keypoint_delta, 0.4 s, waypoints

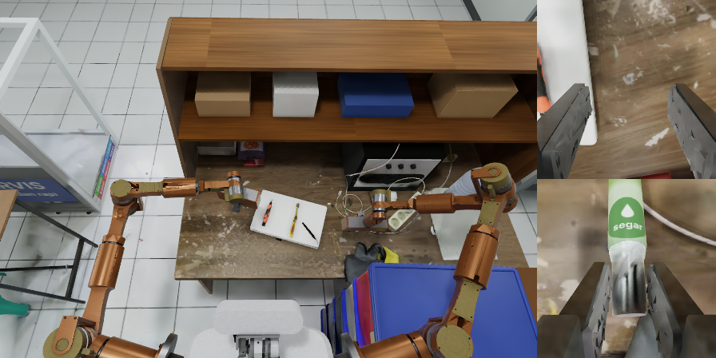R 390 1255 468, 2 97 22, 100 -1 -1, 15. L -87 1189 538, 3 100 9, -96 0 28, 34. Camera 1338, 2 88 48, 100 -2 0

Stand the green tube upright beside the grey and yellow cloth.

R501472515513503482484504482 L500503499505501498496501500
